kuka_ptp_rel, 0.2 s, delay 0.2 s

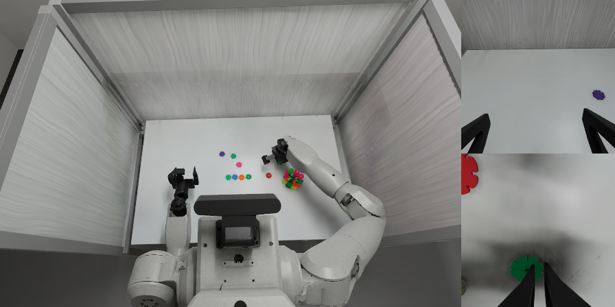R joints -36 -45 60 86 31 -15 74, 549 -238 16, 1 1 -100, 93 36 1, 9. L joints -30 3 2 -125 4 26 0, 452 242 163, 94 -1 -35, 0 -100 2, 89. Camera 39 8 1313, 39 1 -92, -1 -100 -2

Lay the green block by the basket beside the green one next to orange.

R: PTP_REL {A1 0.09, A2 -0.34, A3 0.31, A4 0.60, A5 0.36, A6 -0.50, A7 0.24}
R: GRIP(46.2)
